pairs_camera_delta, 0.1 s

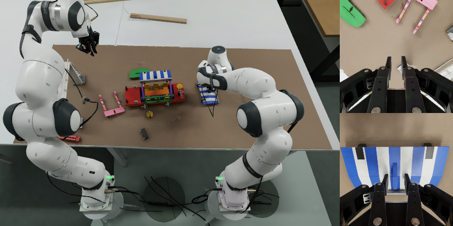R 252 -153 1303, 4 46 89, -15 -87 46, 33. L -390 -309 1036, -2 46 89, -55 74 -39, 20. Camera 1126, 2 -46 -89

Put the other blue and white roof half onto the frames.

R: position x=+3 y=+3 z=+2 rotation rx=+0.7 ry=-0.2 rz=+0.2 grip=-1 | L: rotation rx=+0.0 ry=+0.0 rz=+0.1 grip=-1
